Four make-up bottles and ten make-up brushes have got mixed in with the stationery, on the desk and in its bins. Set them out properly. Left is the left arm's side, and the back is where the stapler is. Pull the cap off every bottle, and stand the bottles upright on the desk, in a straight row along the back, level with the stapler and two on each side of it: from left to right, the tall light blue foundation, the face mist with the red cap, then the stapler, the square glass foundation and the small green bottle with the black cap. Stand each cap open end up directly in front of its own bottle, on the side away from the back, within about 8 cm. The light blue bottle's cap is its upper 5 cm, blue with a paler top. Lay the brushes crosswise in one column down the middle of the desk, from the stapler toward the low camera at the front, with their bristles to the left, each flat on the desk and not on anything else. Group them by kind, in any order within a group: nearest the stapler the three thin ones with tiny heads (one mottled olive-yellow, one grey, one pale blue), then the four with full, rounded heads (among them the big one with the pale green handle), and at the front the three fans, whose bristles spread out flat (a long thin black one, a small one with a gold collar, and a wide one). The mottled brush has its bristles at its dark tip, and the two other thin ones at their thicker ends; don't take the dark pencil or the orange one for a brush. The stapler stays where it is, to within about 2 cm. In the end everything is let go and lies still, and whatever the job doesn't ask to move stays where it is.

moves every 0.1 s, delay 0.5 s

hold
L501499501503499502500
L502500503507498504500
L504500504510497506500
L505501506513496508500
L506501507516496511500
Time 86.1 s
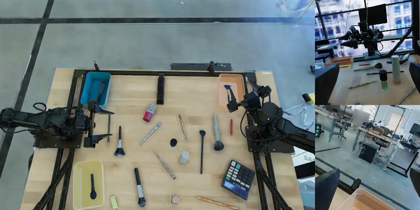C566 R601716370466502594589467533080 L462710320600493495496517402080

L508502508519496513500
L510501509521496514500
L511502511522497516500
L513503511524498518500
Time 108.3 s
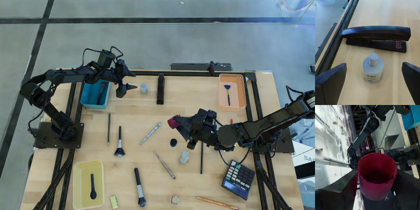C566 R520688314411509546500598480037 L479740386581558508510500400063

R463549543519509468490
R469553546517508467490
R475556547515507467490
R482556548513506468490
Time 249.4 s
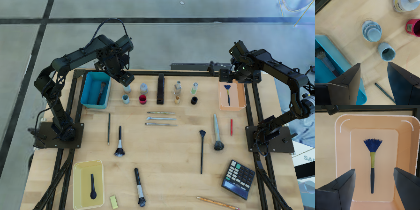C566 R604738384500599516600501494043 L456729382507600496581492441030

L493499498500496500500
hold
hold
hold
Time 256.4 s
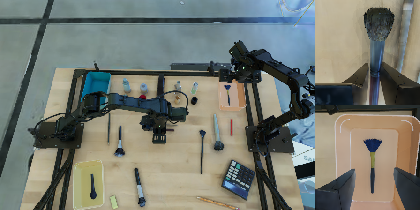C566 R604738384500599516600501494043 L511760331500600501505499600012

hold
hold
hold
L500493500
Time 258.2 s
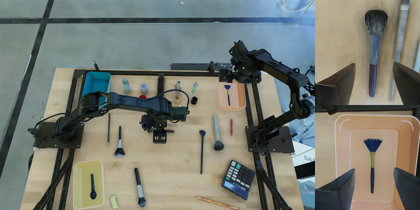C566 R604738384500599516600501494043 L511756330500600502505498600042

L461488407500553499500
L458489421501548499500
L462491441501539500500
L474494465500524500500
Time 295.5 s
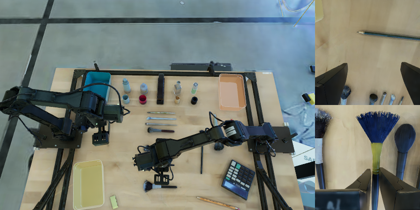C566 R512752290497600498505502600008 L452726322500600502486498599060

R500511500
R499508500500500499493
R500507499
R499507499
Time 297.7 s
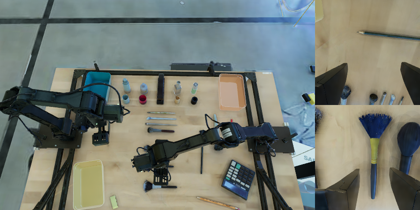C566 R512756290500600500505500600033 L452726322500600502486498599060

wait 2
R501499500500499500500
R504498502501496499500
R508498503502491499500
R512496505503487500500
R516495506504483500500
R519494507505479499500
R523494509506476498500
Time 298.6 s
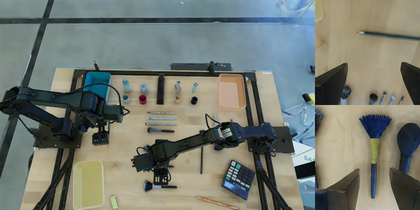C566 R512756290500600500504500600033 L452726322500600502486498599060

R526494511506474497500
R529494512506473497500
R532495513506471496500
R534497515507470495500
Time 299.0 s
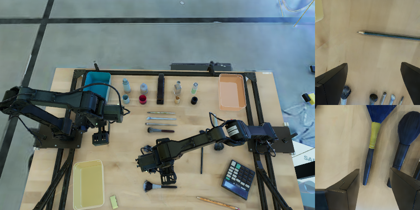C566 R518754292501600503485497599033 L452726322500600502486498599060

R535498515507470495500
R535498516506471495500
R535500516506472494500
R533500516506473494500
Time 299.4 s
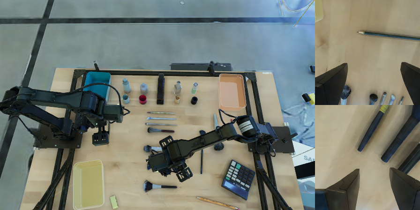C566 R528751296503599511450492586033 L452726322500600502486498599060

R531501515505475494500
R529502514504478494500
R525502512504481495500
R521502510503484496500
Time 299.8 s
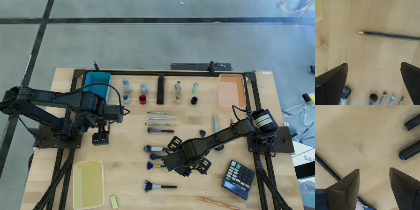C566 R541750301504598520419492558033 L452726322500600502486498599060

R515502507502488497500
R509501505501493498500
R503500502
hold
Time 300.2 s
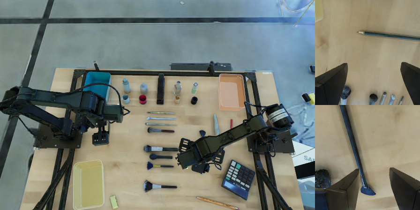C566 R553750306505596527404497528033 L452726322500600502486498599060

hold
hold
hold
R500506500
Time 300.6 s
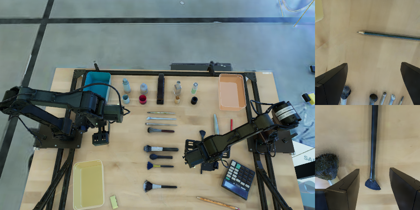C566 R558751309505595530401501514033 L452726322500600502486498599060

R500512500
R501515500
R500513500
R499513500
R500515500
R500515500
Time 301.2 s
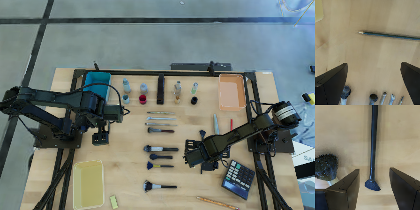C566 R558752309504595530401500514033 L452726322500600502486498599060

R501513501
R501511501
R500509500
R500506500501500500467
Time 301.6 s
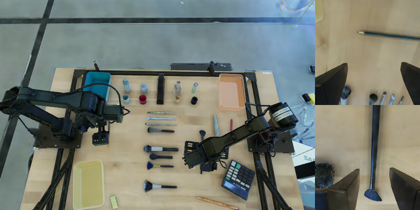C566 R558757309504595530401500514033 L452726322500600502486498599060

R500502500501500500467
R501500500500500500479
R501500500500500500495
R500500500500501500495
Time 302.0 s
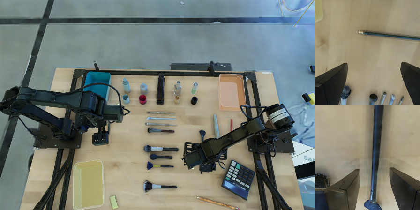C566 R558762309504595530401500514033 L452726322500600502486498599060

R500500500500501500495
R500494499
R500488500
R500485500
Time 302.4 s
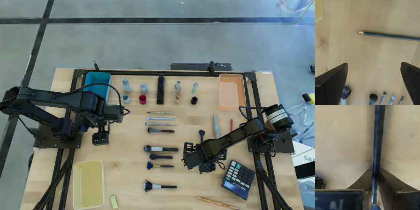C566 R558763309504595531401500513006 L452726322500600502486498599060

R501485500
R500484499
R500485500
R501485500
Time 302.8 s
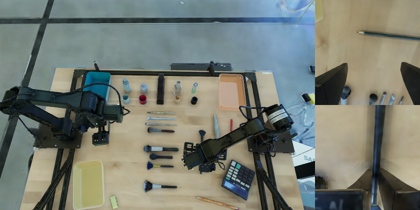C566 R558762309504595531401500514006 L452726322500600502486498599060

R501488500
R500493499499483495495
R499498499499467489495
R500500500500458487495
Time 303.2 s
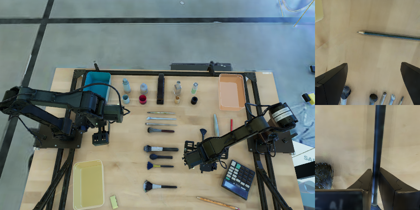C566 R558756309504595531401500514006 L452726322500600502486498599060

R500500500500459487495
R500500500499459487495
R500499500499459487495
R500500500500475493495
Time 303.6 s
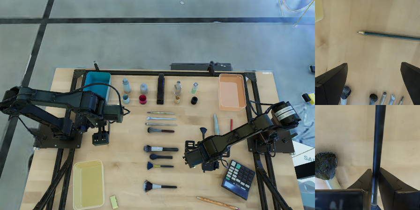C566 R558752309504595531400504501006 L452726322500600502486498599060

R500500500500492498495
hold
hold
hold
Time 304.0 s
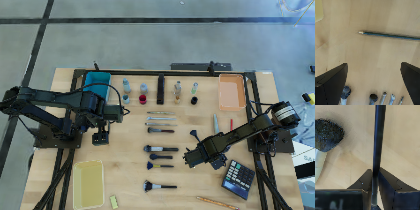C566 R558752307504595531419522445006 L452726322500600502486498599060

hold
R496500497499498500495
R483499490498493501495
R467497481495487502495
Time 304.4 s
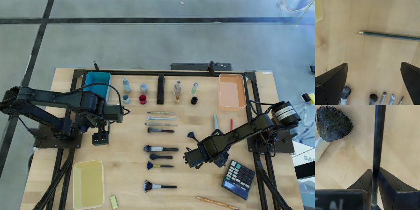C566 R558753307505595531428525435006 L452726322500600502486498599060

R453496473493482504495
R443496466492478506495
R437495463493474507495
R436495461493473508495
R439494462494473509495
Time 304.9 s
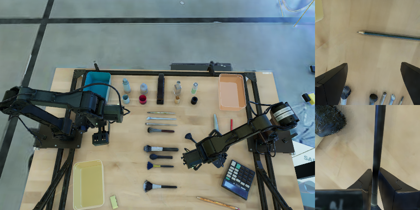C566 R554752305502596529432523430006 L452726322500600502486498599060

R446494465496475509495
R454495470498478509495
R465496476498483507495
R480498486499489504495
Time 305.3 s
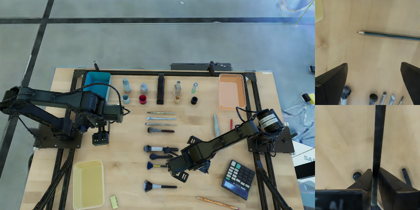C566 R531751291486598517457510410006 L452726322500600502486498599060

R493500495500496501495
R498501499
hold
hold
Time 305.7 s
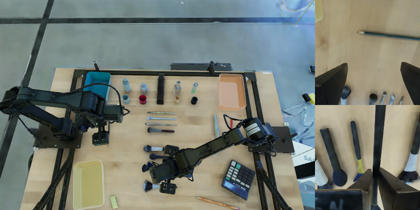C566 R511749278471596505488501401006 L452726322500600502486498599060

hold
hold
hold
hold
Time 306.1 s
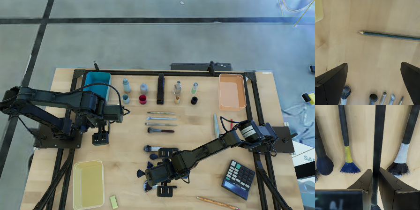C566 R507749275469595502495500400006 L452726322500600502486498599060

R500506501
R500511499
R500516500
R500516500
R500510500
R500509500
R500511500
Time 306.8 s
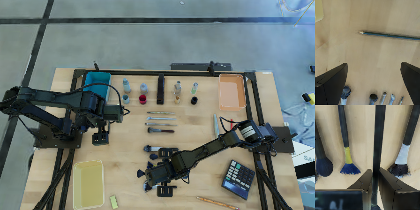C566 R507750276469595502495500400006 L452726322500600502486498599060

R500514499
R500513500
R500511500
R501510499
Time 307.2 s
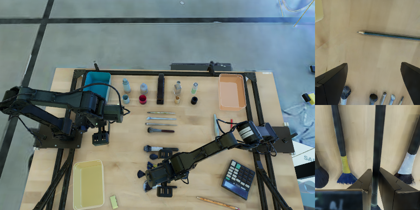C566 R507755275469595502495500400006 L452726322500600502486498599060

R500508500
R500505500500500500514
R500502500500500500512
R500500500500500500509
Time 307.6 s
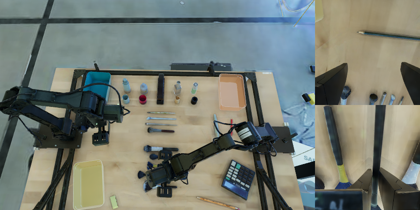C566 R507760275469595502495500400006 L452726322500600502486498599060

hold
hold
hold
R500494500
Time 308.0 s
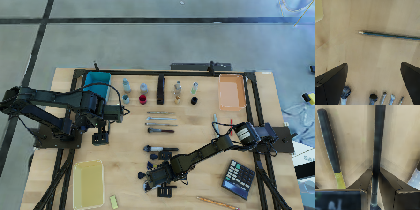C566 R507763275469595502495500400012 L452726322500600502486498599060

R501488500
R500489500
R500489500500500500529
R500487500500500500529
R501486500500500500518
R500492500
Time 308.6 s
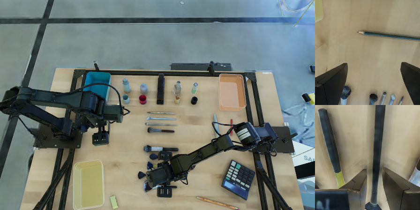C566 R507762275469595502495500400016 L452726322500600502486498599060

R500497500
hold
hold
hold
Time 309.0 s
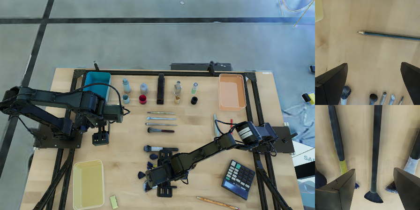C566 R507757276469595502495500400043 L452726322500600502486498599060

R502499503499502500500
R508496515498507499500
R515492530497514497500
R525489542495521495500
R535487551493528494500
R545487558493533493500
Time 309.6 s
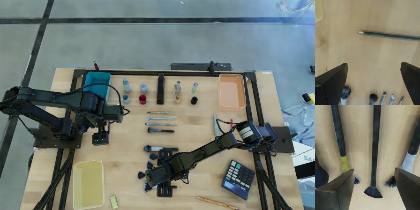C566 R507755276469595502494500400045 L452726322500600502486498599060

R554489559493536493500
R562492556493539492500
R569496550493540492500
R573500543493539493500
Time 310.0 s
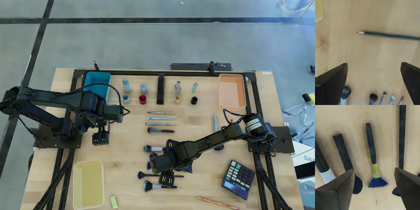C566 R514751289474596504472496404045 L452726322500600502486498599060

R573505535494538493500
R567506526495535494500
R561508518495531494500
R551509512496526495500
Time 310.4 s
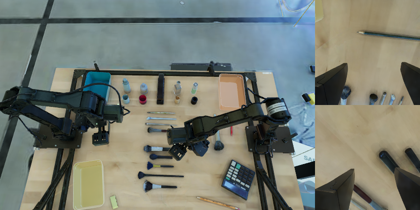C566 R536746312486599506428493431045 L452726322500600502486498599060

R538508507497520497500
R522505502499512499500
R509502500499505499500
R502500500
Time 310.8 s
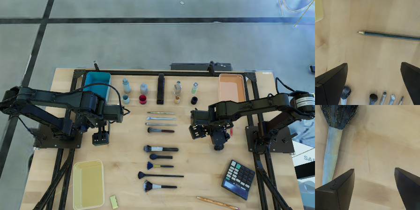C566 R564747326497600503403497477045 L452726322500600502486498599060

hold
hold
hold
hold
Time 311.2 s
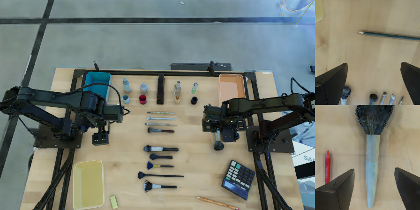C566 R578750328501600500400501501045 L452726322500600502486498599060

R500506500
R500512499
R500516500
R500513500
R501513500
R501513499
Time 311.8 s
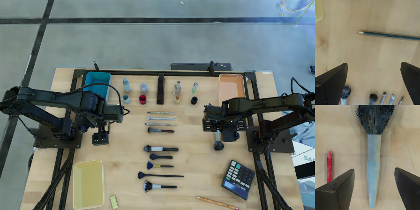C566 R578750328501600500400501502045 L452726322500600502486498599060

R500514500
R499512500
R500508500
R501507499
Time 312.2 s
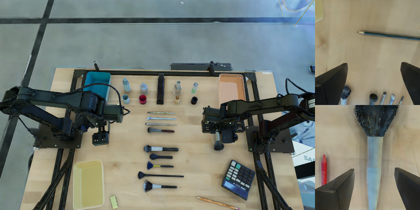C566 R578755328501600500400501501045 L452726322500600502486498599060

R501508500
R500506500
R500502500500500500460
R500500500500500500460
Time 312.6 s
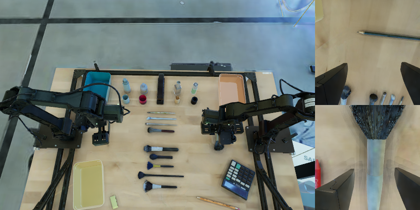C566 R578760328501600500400501501045 L452726322500600502486498599060

R500500501500500500468
R500500500500500500482
R500500500500500500482
R500500500500500500482
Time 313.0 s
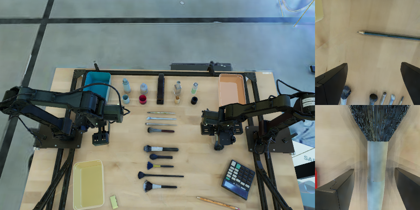C566 R578762328501600500400501501039 L452726322500600502486498599060

R500494500
R500488500
R500485500
R501485500
R500485500
R500491500
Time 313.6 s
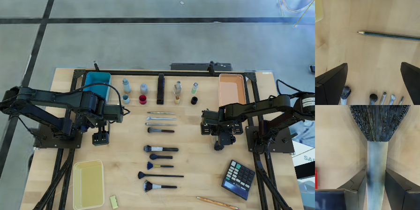C566 R578762328501600500400501501019 L452726322500600502486498599060

R500497500
R500499501
hold
hold
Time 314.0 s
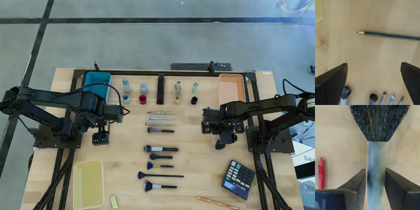C566 R578757328501600500400501501019 L452726322500600502486498599060

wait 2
R498499500500501501490
R494498500500503501490
R490496500500506500490
R484494501500510500490
R479492501500513500490
R474490501500515500490
R471490500500517500490
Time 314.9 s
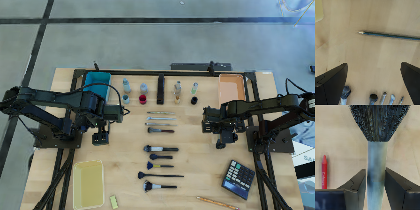C566 R578755328501600500400501502019 L452726322500600502486498599060

R468491499499519500490
R464491499499521500490
R462492499499522500490
R461493498500523500490
